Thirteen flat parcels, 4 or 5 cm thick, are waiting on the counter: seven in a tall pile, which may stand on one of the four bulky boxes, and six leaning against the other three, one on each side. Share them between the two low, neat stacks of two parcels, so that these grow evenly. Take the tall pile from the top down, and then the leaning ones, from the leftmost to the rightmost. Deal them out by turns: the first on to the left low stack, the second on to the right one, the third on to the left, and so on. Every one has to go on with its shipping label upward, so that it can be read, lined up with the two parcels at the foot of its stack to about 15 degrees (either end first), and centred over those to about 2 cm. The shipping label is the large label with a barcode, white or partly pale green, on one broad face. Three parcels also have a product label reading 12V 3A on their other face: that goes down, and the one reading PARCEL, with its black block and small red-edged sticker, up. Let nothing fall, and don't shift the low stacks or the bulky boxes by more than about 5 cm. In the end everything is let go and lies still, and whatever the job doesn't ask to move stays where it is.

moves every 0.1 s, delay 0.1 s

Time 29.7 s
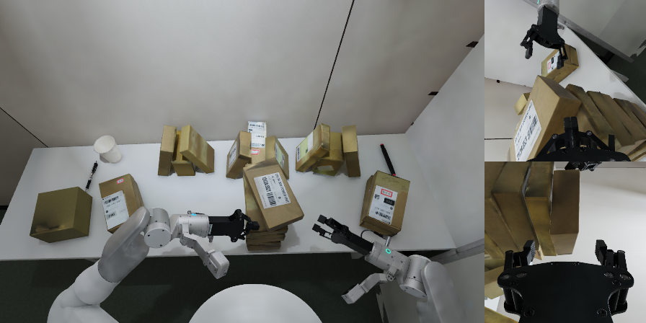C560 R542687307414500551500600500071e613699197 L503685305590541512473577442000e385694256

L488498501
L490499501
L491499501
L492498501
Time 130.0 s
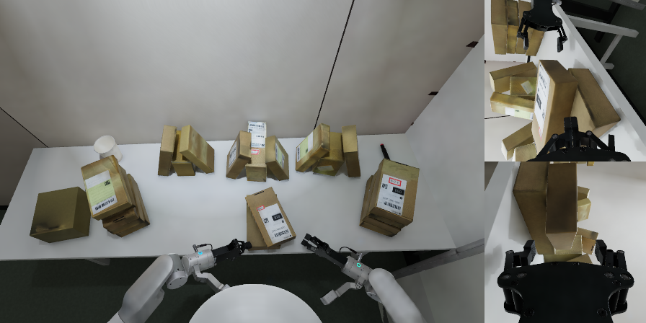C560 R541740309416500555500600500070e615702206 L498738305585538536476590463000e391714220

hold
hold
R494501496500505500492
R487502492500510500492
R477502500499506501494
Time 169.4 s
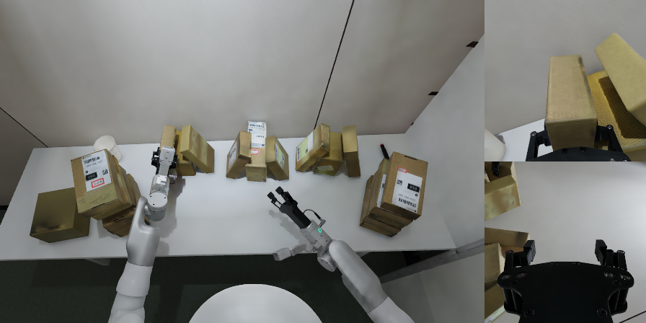C560 R514702338436462567470592524070e602718228 L417717391490526596594535500048e406721250

R497505503 L500463489510505514490
L507472484509507517490
L511477483508508517490
L514477483509508517490
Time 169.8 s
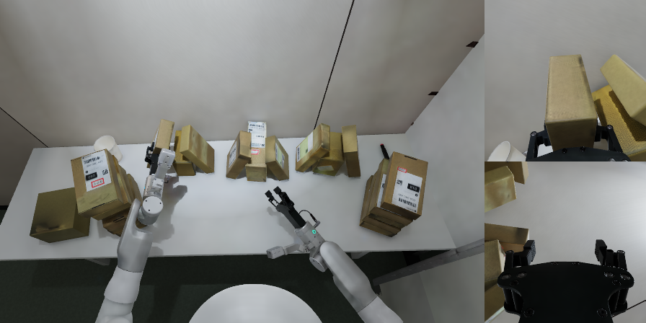C560 R513704339437461567470592525070e598721228 L418705385495512599584554498048e399717246

L516480483508508517490
L520483483507509516490
L521483483507510516490
L523485484507511517490
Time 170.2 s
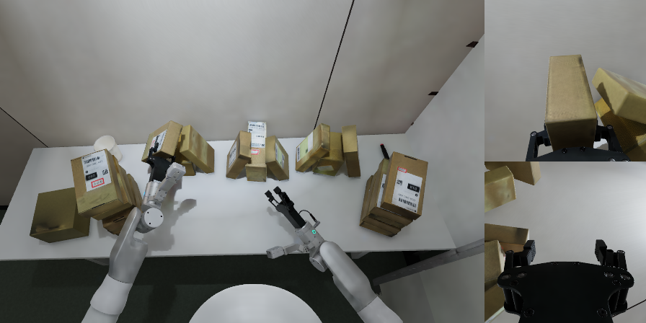C560 R513703339437461567470592525070e598721228 L426698379507501600569572495048e391712241

L524486485507510517490
L526487485506510516490
L528487485506511516490
L528488486506512516490
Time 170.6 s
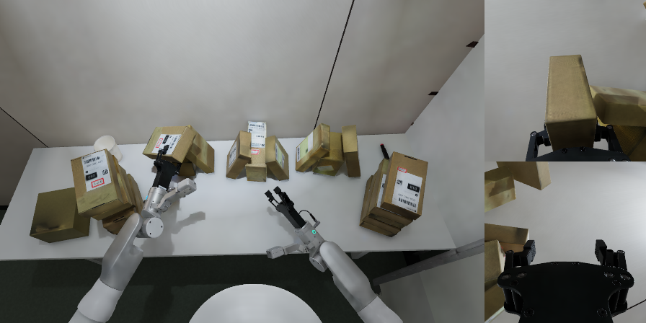C560 R513703339437461567470592525070e598721228 L436694373522496597549587493048e385705238

L528489487506512515490
L528488488507512515490
L528488489507512515490
L528489490507512515490
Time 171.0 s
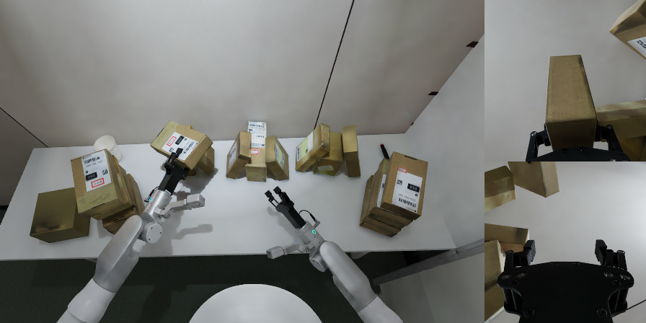C560 R513703339437461567470592525070e598721228 L448692368540495592527596493048e381699238

L528488490507512514490
L528489490507513514490
L528490491507513514490
L527492492506513513490
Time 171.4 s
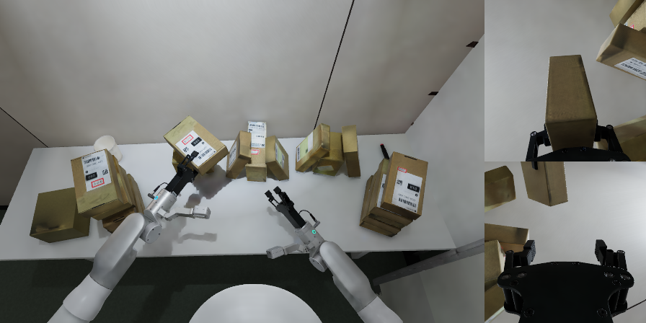C560 R513703339437461567470592525070e598721228 L460690363557498582506600499048e380696241

L527492492506513513490
L527492493507514513490
L528493493507514512490
L527495493506514511490
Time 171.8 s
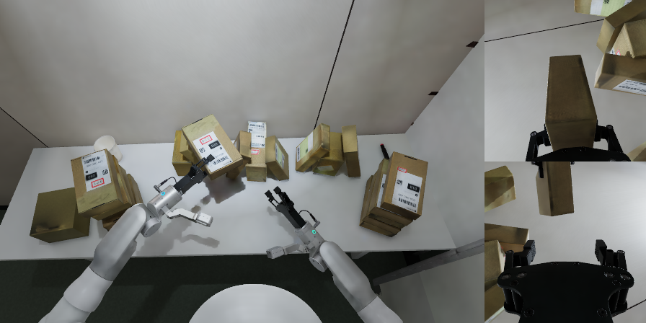C560 R513703339437461567470592525070e598721228 L472690359573504568487599507048e381695247

L528496492506515511490
L526497494505514509490
L523497495504512507490
L518498496503510506490
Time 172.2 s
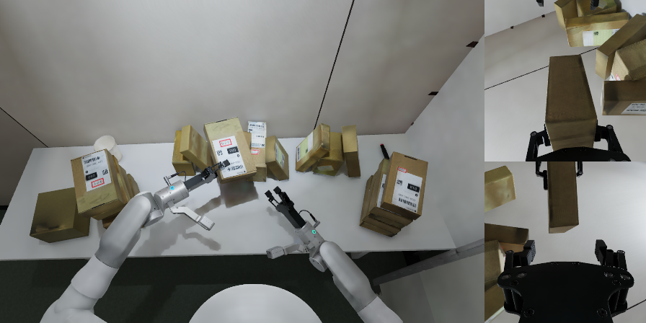C560 R513703339437461567470592525070e598721228 L482691355584512553476596517048e384695254

L514498497503508505490
L511498498502506504490
L510498498502505502490
L508497498502504502490
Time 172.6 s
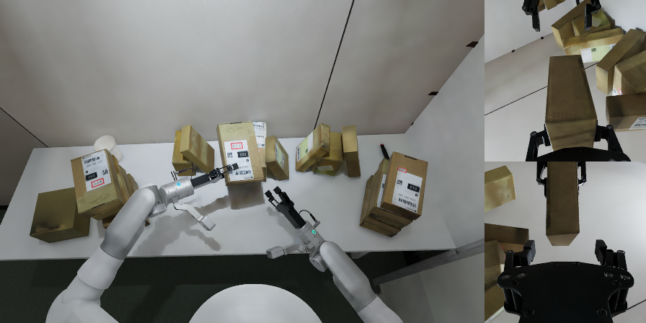C560 R513703339437461567470592525070e598721228 L487692353588517544471593522048e386695258

L507498498501504502490
L507497499501504502490
L507498499501504502490
L506497499502503501490
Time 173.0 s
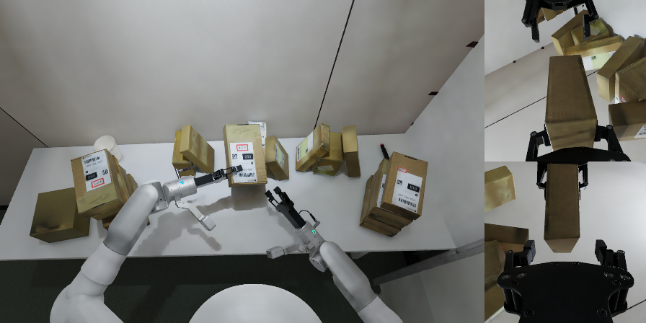C560 R513703339437461567470592525070e598721228 L490693352590520539469592524048e388695261

L503496500
L501496500
L500496501
L500496501
